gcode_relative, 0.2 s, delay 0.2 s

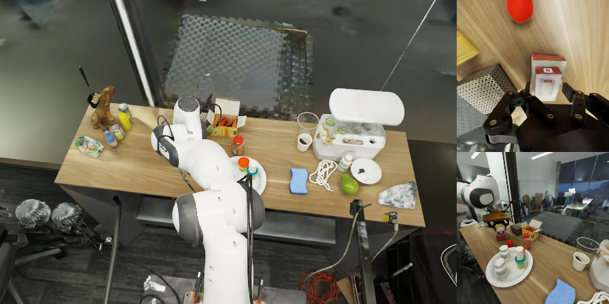R 698 298 73, 12 22 -97, -87 49 0, 65. Camera 5 -3 1198, 52 7 -85, 14 -99 0

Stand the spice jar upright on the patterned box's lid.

G91 G1 X4.1 Y-27.7 Z17.3 A0.5 B-0.7 C-3.3 S66.0
